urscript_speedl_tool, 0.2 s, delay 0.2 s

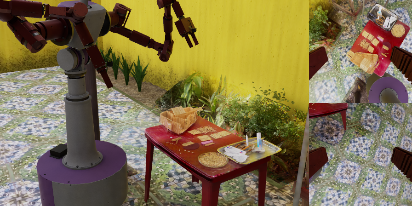R -184 404 1326, 43 88 -20, 15 -29 -94, 92. L 233 368 2030, 43 88 -22, -43 -2 -90, 92. Base. Camera 881, 0 34 94, 100 0 0

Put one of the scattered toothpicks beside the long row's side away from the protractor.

speedl(in_tool([0.000, 0.000, 0.000, 0.00, 0.00, 0.00]), a=5) # right
rq_move(0) # right
speedl(in_tool([0.000, 0.000, 0.000, 0.00, 0.00, 0.00]), a=5) # left
rq_move(0) # left
set_base([0.041, -0.026, -0.08])
